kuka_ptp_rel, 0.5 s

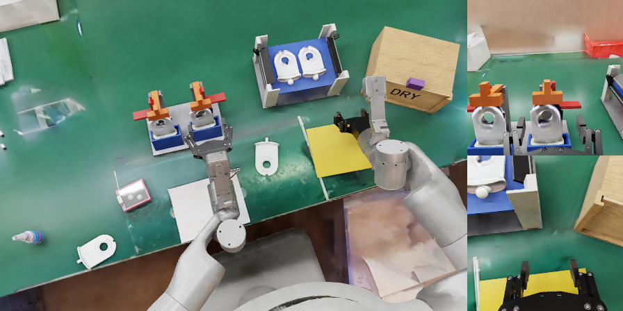R joints -20 38 -5 -114 61 39 -40, 397 -353 53, 64 -17 -75, -22 -98 4, 55. L joints -7 13 59 -88 -18 -6 50, 463 0 121, 99 -10 -11, -11 -99 0, 70. Camera 173 37 1036, 22 -8 -97, -33 -94 0

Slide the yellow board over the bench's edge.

R: PTP_REL {A1 5.50, A2 -0.61, A3 -0.69, A4 2.25, A5 5.53, A6 8.22, A7 -1.26}
R: GRIP(56.1)
L: GRIP(70.6)
